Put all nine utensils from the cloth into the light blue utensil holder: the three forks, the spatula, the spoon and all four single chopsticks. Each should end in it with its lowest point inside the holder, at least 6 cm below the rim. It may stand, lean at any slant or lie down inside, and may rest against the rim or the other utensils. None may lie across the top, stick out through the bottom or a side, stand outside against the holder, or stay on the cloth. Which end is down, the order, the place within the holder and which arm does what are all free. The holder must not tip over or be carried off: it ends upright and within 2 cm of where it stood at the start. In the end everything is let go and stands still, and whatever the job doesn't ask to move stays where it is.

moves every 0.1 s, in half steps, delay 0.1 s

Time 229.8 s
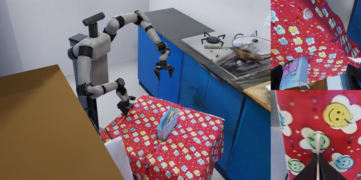C535 R484821634501600500587499450003e427735591 L555778687514593466593499537089e503683753

R496508501
R495496503
R495484503
R494466501
R496456499
R497462494
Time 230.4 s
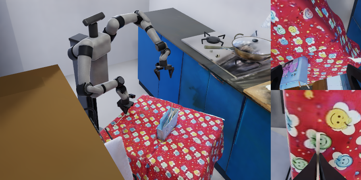C535 R484817636502600501587498451003e427734590 L555778687514593466593499537089e503683753

R491474495
R488488496
R490498497
R488502498
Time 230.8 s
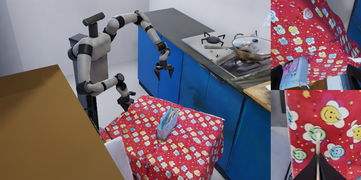C535 R485812635503600500587497451003e427731589 L555778687514593466593499537089e503683753

R490502499e503490496
R490502499e503490496
R499500494
R501500494
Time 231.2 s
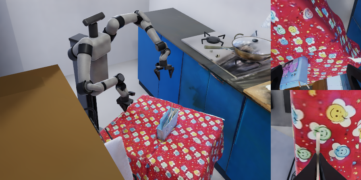C535 R483812635501600501587500451003e428730589 L555778687514593466593499537089e503683753

hold
hold
R510484501504500499498
R524468501506500497498
